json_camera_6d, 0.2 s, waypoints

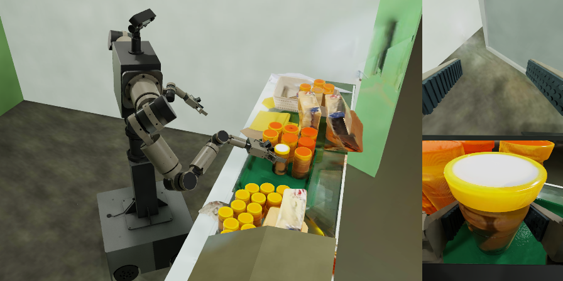R 328 73 1956, 90 29 33, 13 56 -82, 61. L -41 -191 2786, 66 45 60, 32 55 -77, 76. Base. Head -41 43. Camera 1256, 0 -83 -56
{"right": {"position": [0.328, 0.073, 1.956], "rotation": [0.420, -0.779, -0.466, 0.127, 0.559, -0.819], "gripper": 0.061}, "left": {"position": [-0.041, -0.191, 2.786], "rotation": [0.681, -0.700, -0.215, 0.323, 0.550, -0.770], "gripper": 0.076}, "base": [0.000, 0.000, 0.000], "head": [-0.713, 0.752]}

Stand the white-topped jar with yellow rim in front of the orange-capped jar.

{"right": {"position": [0.328, 0.073, 1.956], "rotation": [0.419, -0.779, -0.467, 0.127, 0.559, -0.819], "gripper": 0.025}, "left": {"position": [-0.042, -0.191, 2.786], "rotation": [0.681, -0.700, -0.215, 0.323, 0.550, -0.770], "gripper": 0.076}, "base": [0.000, 0.000, 0.000], "head": [-0.713, 0.750]}
